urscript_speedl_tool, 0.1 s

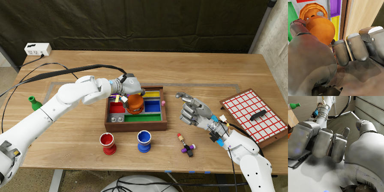R 126 586 425, -78 -61 -10, 50 -53 -68, 19, tips -61 -150 225, -58 -177 226, -31 -147 129, -10 -149 125, 9 -156 118. L -54 774 552, -14 95 27, 70 -9 71, 74, tips -60 124 220, -63 215 219, -20 149 122, 1 151 118, 20 157 110. Camera 889, 0 80 59, 100 0 0

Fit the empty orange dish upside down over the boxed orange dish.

speedl(in_tool([0.000, 0.000, 0.000, 0.00, 0.00, 0.00]), a=5) # right
rq_move(196) # right
set_thumb([0.000, 0.000, 0.000]) # right
set_index([0.000, 0.000, 0.000]) # right
set_middle([0.000, 0.000, 0.000]) # right
set_ring([0.000, 0.000, 0.000]) # right
set_little([0.000, 0.000, 0.000]) # right
speedl(in_tool([0.015, 0.011, 0.065, 0.15, 0.14, 0.08]), a=5) # left
rq_move(175) # left
set_thumb([0.000, 0.000, 0.000]) # left
set_index([0.000, 0.000, 0.000]) # left
set_middle([0.000, 0.000, 0.000]) # left
set_ring([0.000, 0.000, 0.000]) # left
set_little([0.000, 0.000, 0.000]) # left
